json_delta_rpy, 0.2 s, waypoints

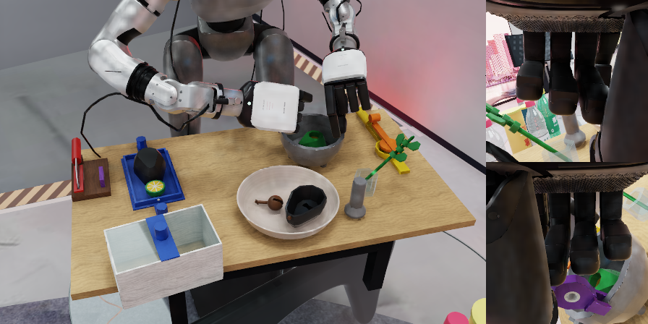R 82 60 306, -79 40 -46, 42 91 6, 16, tips 5 98 210, -9 159 198, -14 78 131, -32 79 122, -51 87 115. L 155 157 263, 23 -30 -93, -73 57 -37, 31, tips -56 -94 195, -71 -171 185, -50 -79 119, -66 -78 108, -83 -83 96. Camera 949 -281 874, -76 22 -62, 28 96 0

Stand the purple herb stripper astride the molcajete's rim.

{"right": {"position": {"x": 5.8, "y": -1.7, "z": -6.0}, "rotation": {"roll": -0.1, "pitch": -0.6, "yaw": -0.7}, "grip": 0.00, "thumb": {"thumb_x": -0.2, "thumb_y": -1.1, "thumb_z": -0.2}, "index": {"index_x": 0.1, "index_y": -1.3, "index_z": -0.2}}, "left": {"rotation": {"roll": 0.3, "pitch": 0.8, "yaw": 0.1}, "grip": 0.32, "thumb": {"thumb_x": 0.0, "thumb_y": -0.2, "thumb_z": 0.0}, "index": {"index_x": 0.1, "index_y": 1.7, "index_z": 0.0}}}
